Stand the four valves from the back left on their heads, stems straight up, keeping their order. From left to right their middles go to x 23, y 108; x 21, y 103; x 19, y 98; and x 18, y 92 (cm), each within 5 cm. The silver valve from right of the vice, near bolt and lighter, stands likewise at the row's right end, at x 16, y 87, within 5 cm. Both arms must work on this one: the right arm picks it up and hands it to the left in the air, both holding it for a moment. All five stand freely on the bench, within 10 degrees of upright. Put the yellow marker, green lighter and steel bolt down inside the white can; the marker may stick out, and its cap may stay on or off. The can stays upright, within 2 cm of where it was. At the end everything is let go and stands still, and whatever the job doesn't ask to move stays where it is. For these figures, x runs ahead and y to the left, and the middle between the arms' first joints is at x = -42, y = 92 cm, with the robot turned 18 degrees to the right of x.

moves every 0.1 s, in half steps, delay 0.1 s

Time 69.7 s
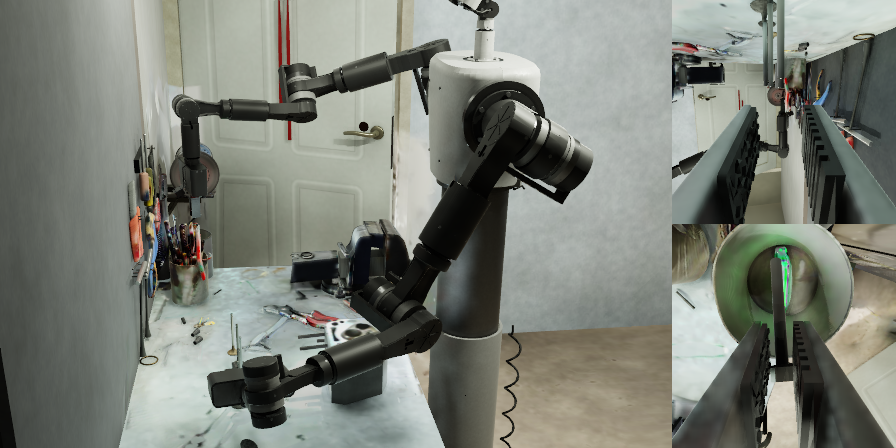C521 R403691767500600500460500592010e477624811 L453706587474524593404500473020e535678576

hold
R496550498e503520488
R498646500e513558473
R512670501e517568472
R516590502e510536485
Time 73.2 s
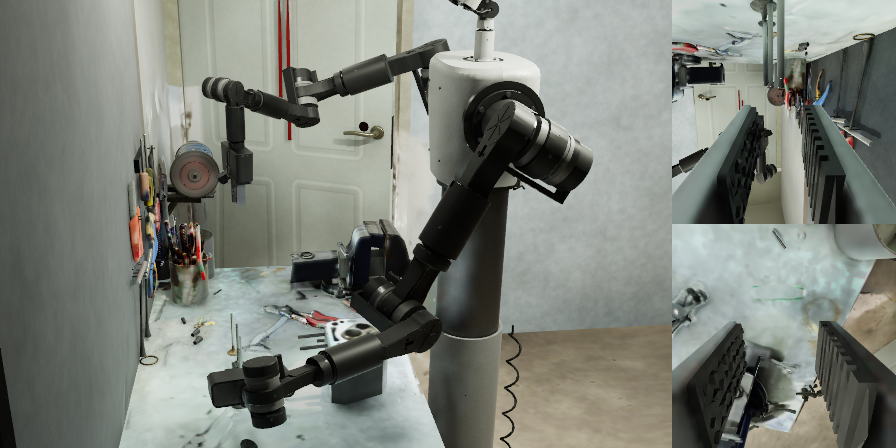C521 R436674744500600500460500592032e478628814 L453706587474524593404500473020e535678576

hold
R508516485500492500500e501506490
R536560441502468502500e505526472
R580612385499438506500e511550449
R635650341495412508500e521570430
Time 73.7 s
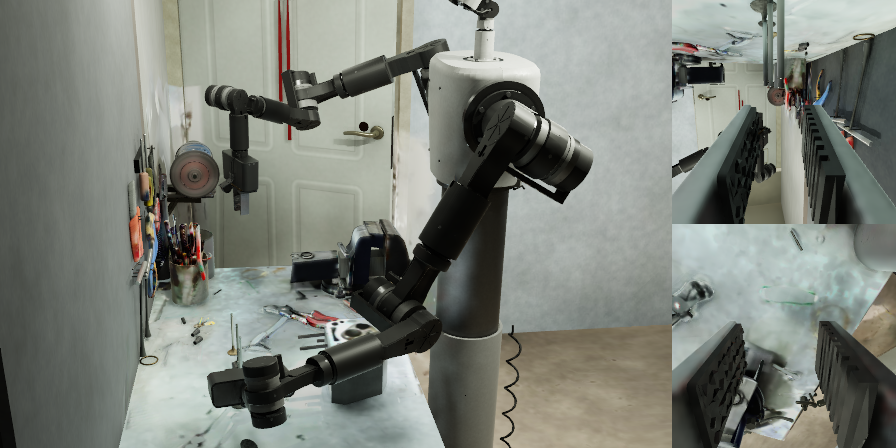C521 R443685732497600498439500580032e480633809 L453706587474524593404500473020e535678576

R689664320491398505500e530582419
R733654322486392503500e539582413
R653586397490436501500e525548448
R657564417488440499500e527542452
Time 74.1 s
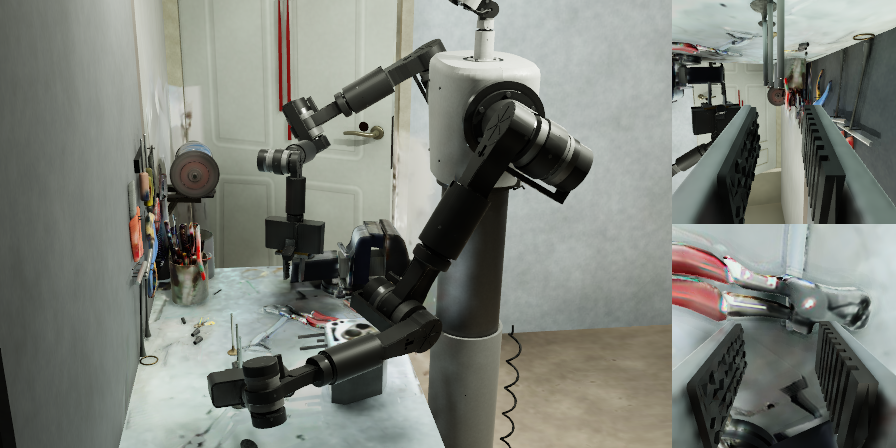C521 R481714700498599488403501525032e486646794 L453706587474524593404500473020e535678576

R710572394478418500500e536550441
R718560411480426498500e538548441
R644532450486454499500e526530460
R558512486496484500500e510512485
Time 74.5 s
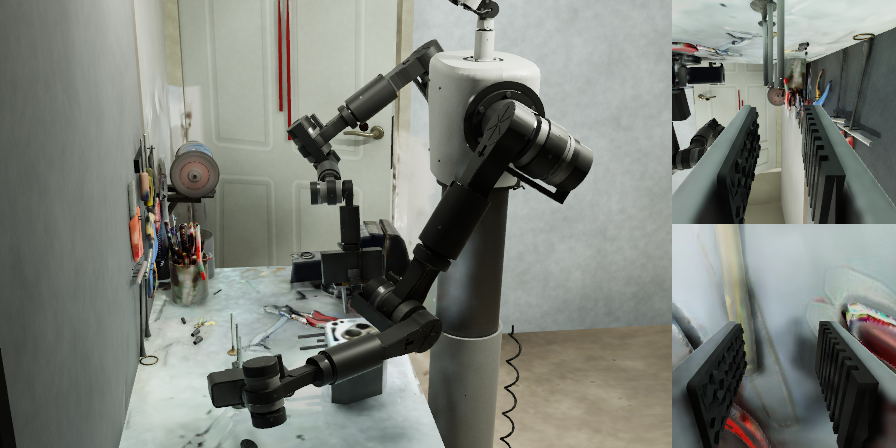C521 R518725683507597475403501477032e491654786 L453706587474524593404500473020e535678576

R512502497
hold
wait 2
R498510500500498500500
R496522500500496500500
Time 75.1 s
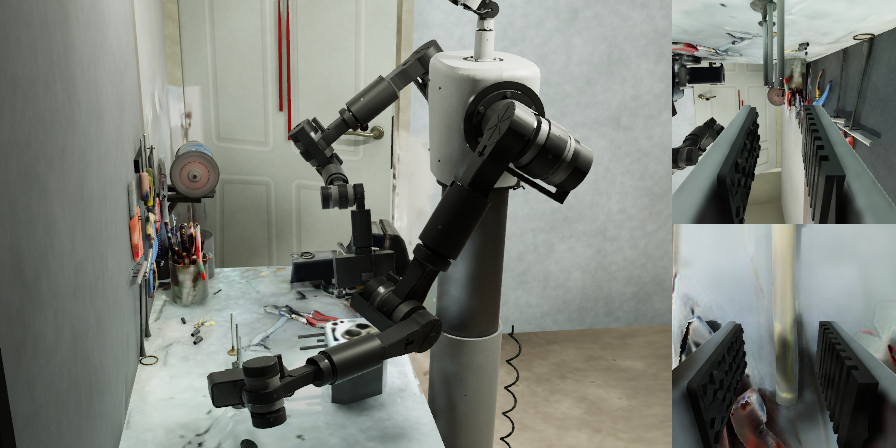C521 R518725683507597475403500476032e492655784 L453706587474524593404500473020e535678576

R498526500
R498526502500498498500
R500526502
R500528502
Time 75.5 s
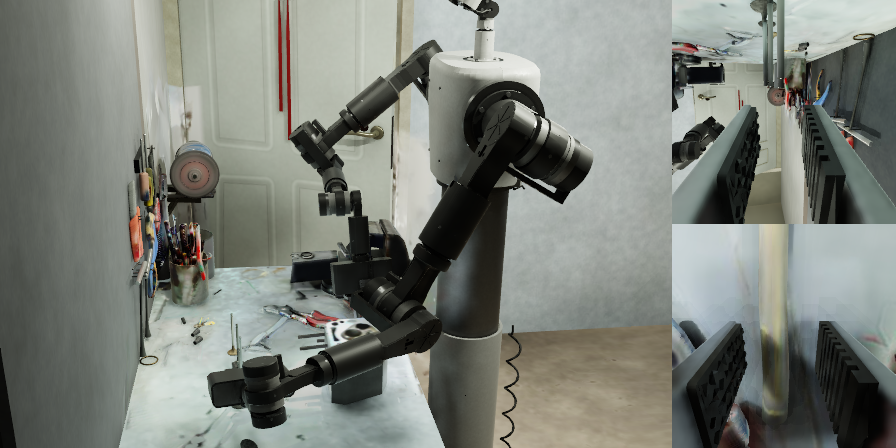C521 R518730682507596475403500474032e493657785 L453706587474524593404500473020e535678576

R500518502
R500510502
R500504500500498500468
R502502500500498500468
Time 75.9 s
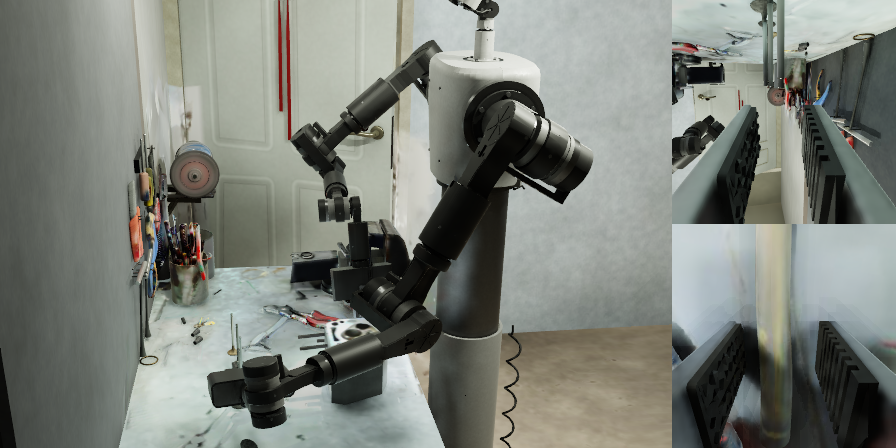C521 R518733682508596475404501473016e494658785 L453706587474524593404500473020e535678576

R500502500500500500484
R500500500500500500486
R500500500500500500486
R500502500500500500486
R496466504
R489432509
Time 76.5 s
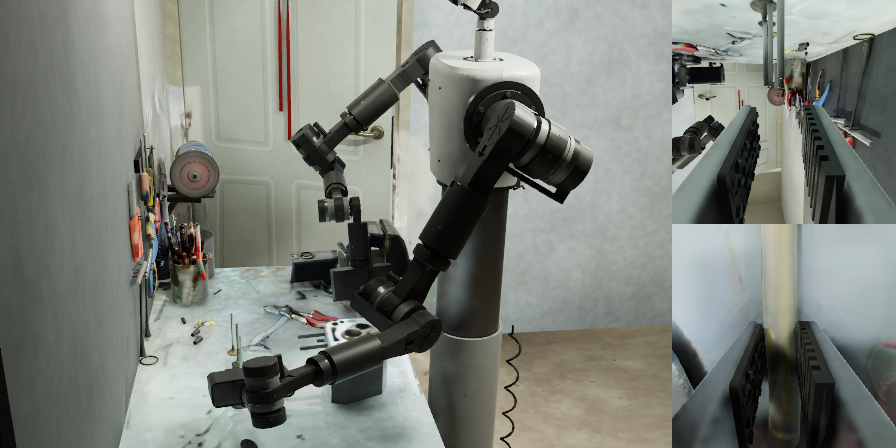C521 R518732683508597476404501473015e493656786 L453706587474524593404500473020e535678576

R457426526
R434434542
R423438551
R420436552
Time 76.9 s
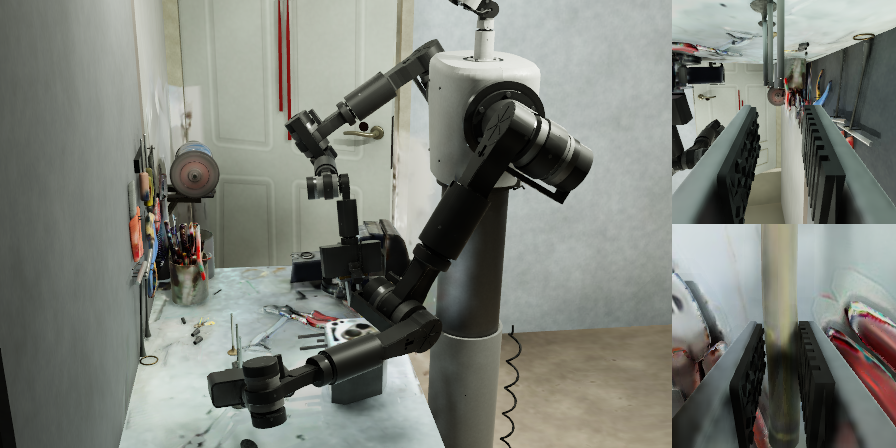C521 R508717690508596475404501473015e487649793 L453706587474524593404500473020e535678576

R425440551
R429446545
R457468526
R483490508
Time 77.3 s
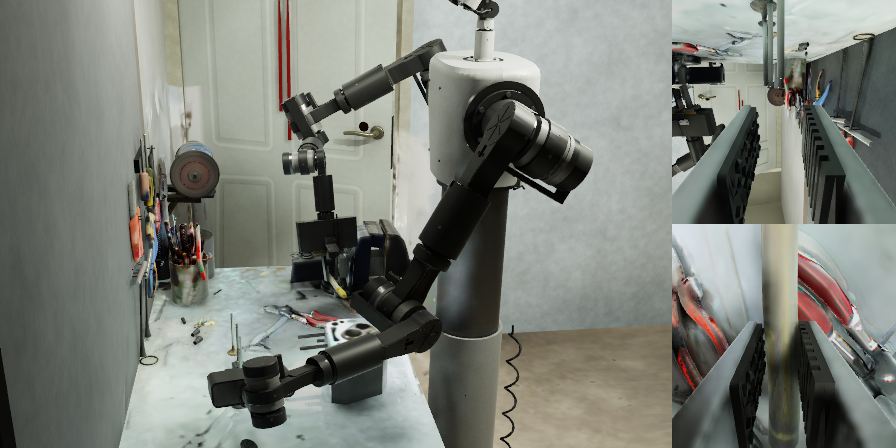C521 R494706699507597475403500474015e483641802 L453706587474524593404500473020e535678576

hold
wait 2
R487504507501496506490e496492504
R449514525506486523490e489470513
R398520552512474543490e477438526
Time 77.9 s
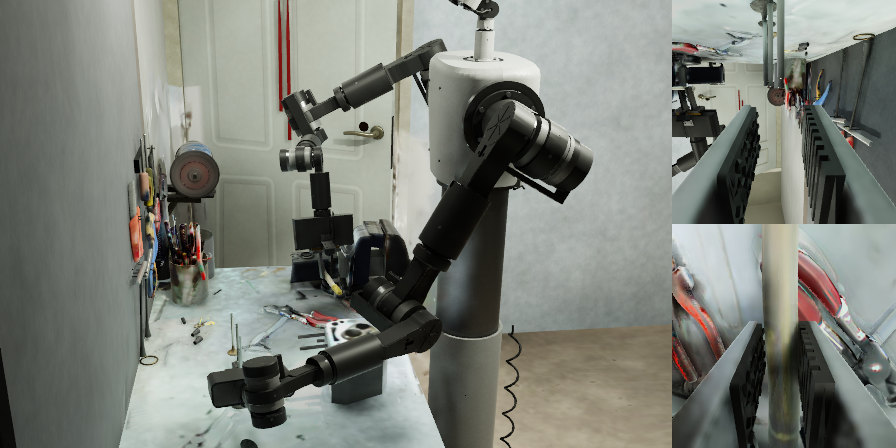C521 R491708701502597477405494468015e481636805 L453706587474524593404500473020e535678576

R347514581518462562490e472408539
R308496607527452573490e471382549
R282468631536444578490e479364554
R272434648548440581490e488354559
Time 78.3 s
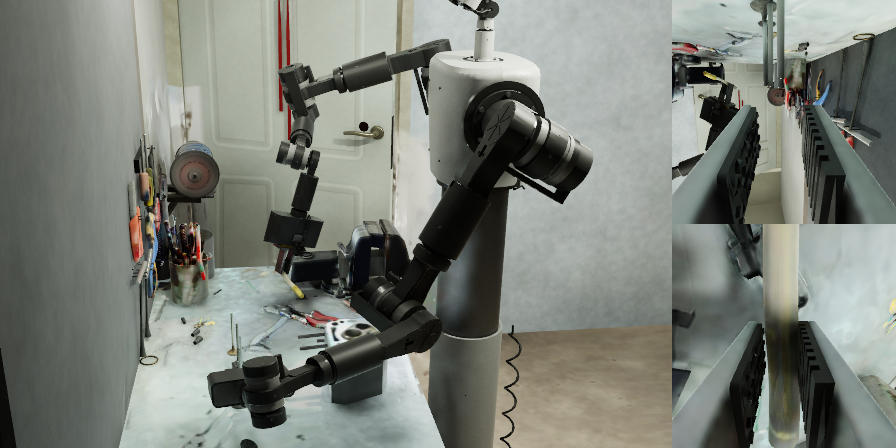C521 R454708721459590486437461433015e477616813 L453706587474524593404500473020e535678576

R283404655555442576490e500354556
R301382657560446568490e512356558
R332372648560454560490e523370553
R371378628556462548490e526390545
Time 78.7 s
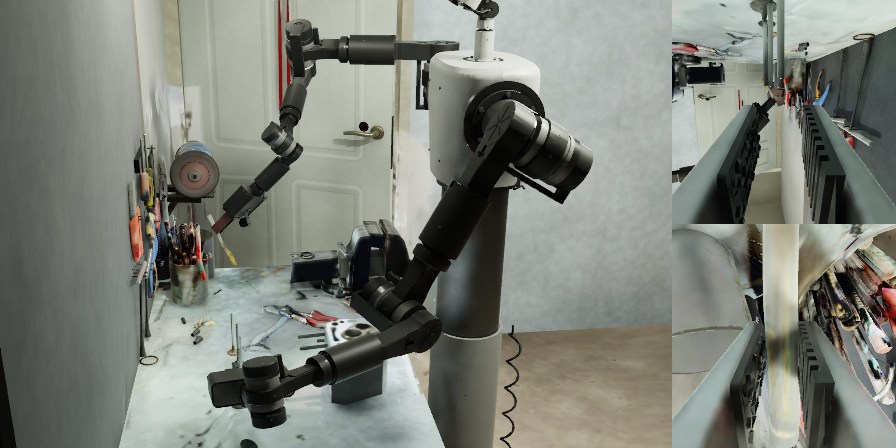C521 R412686752422563493491478403014e478589823 L453706587474524593404500473020e535678576

R414404598543474532490e525418535
R452440561526486519490e516452520
R481474526509496507490e507480509
R495494506
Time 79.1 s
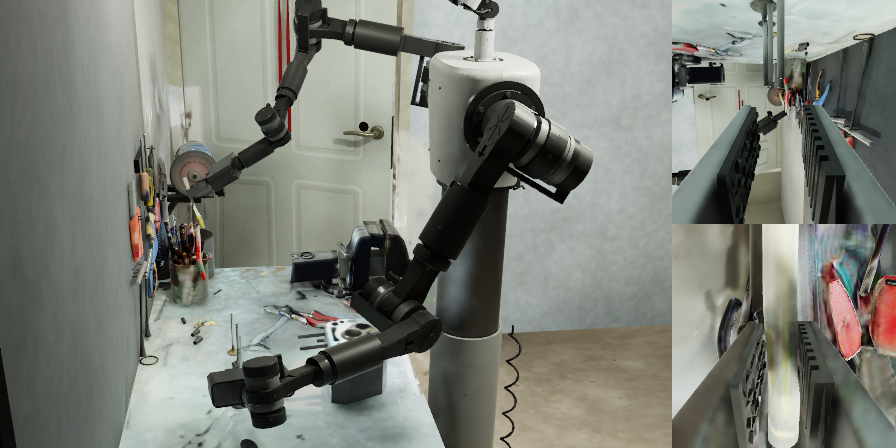C521 R400673765414551494506499400014e481577829 L453706587474524593404500473020e535678576

hold
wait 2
R494536501e491530493
R492618501e474594479
R502684502e469644469
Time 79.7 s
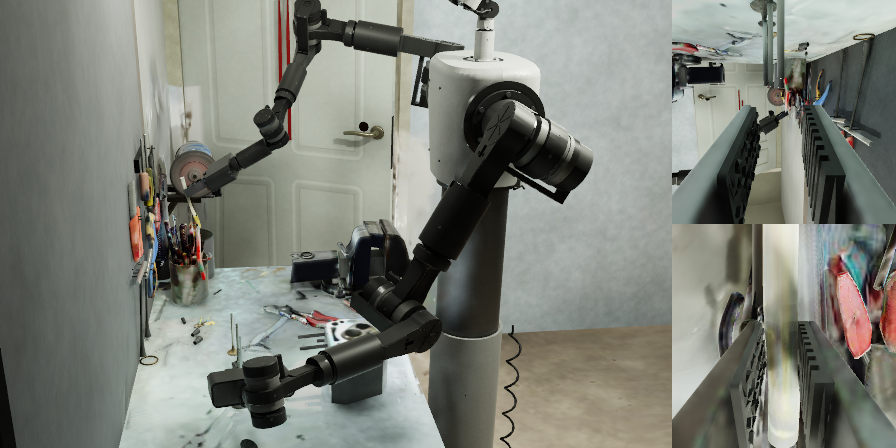C521 R397681766413549495506499400014e480583828 L453706587474524593404500473020e535678576

R518668500e479628472
R516582500e493562487
R508524499
hold
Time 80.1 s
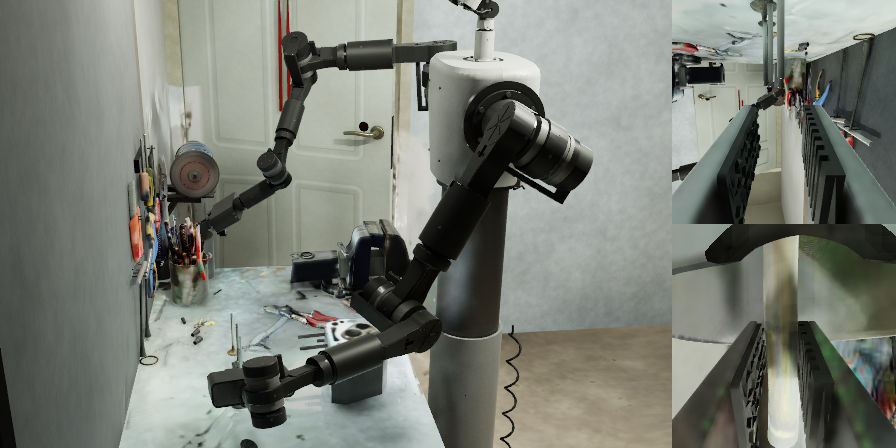C521 R400703766414551495506499400014e477600824 L453706587474524593404500473020e535678576

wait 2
R498504500
R498510500
R500508500500500500514
R502502500500500500513
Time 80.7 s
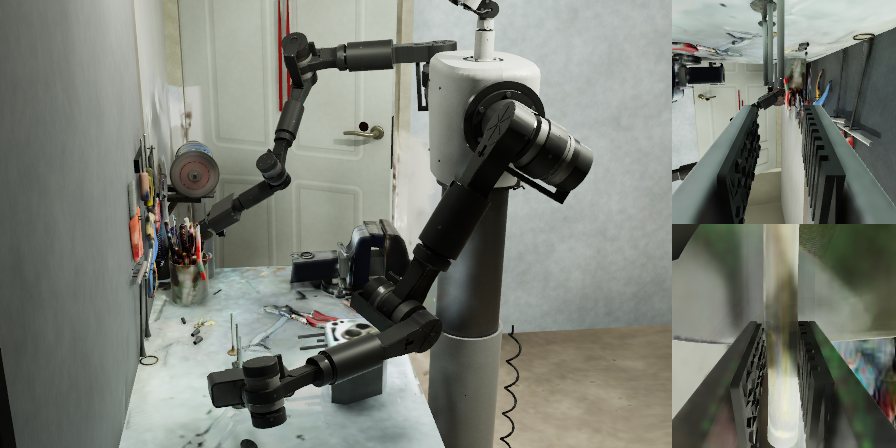C521 R399704767414551495506500400017e477600824 L453706587474524593404500473020e535678576

R500500500500500500508
hold
hold
hold
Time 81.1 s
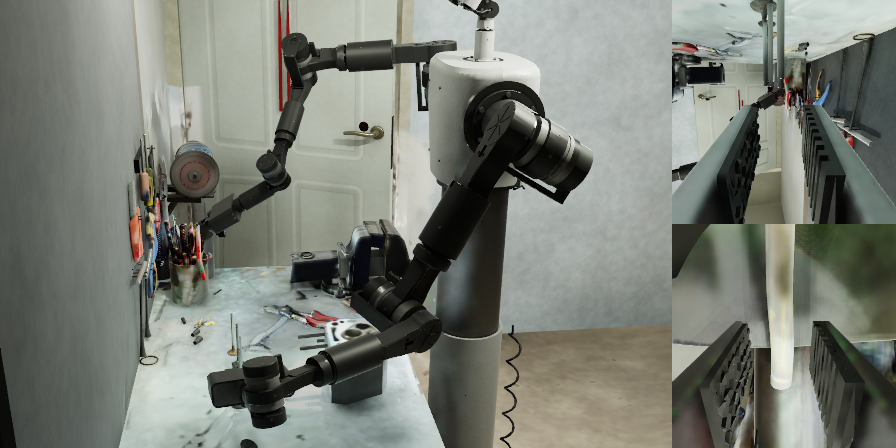C521 R399704767414550495506500400026e477600824 L453706587474524593404500473020e535678576

R502474500
R502450500
R503428506
R509418513
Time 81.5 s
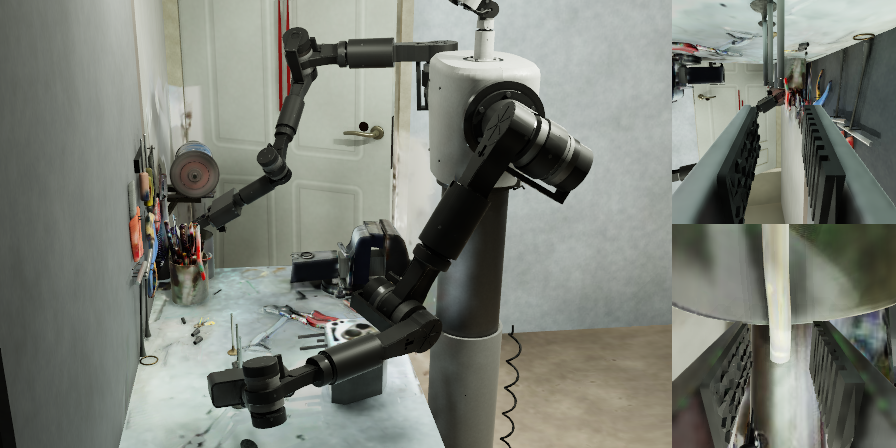C521 R400696766414551494506500400026e477594826 L453706587474524593404500473020e535678576

R510424517
R514434520
R509464513
R500488504
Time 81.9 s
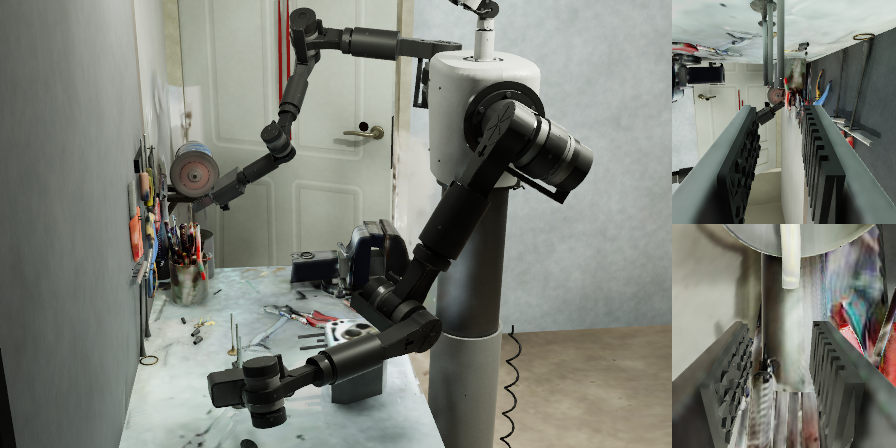C521 R402683769414550494506499400026e480584830 L453706587474524593404500473020e535678576

R498496500
R500500500
hold
hold
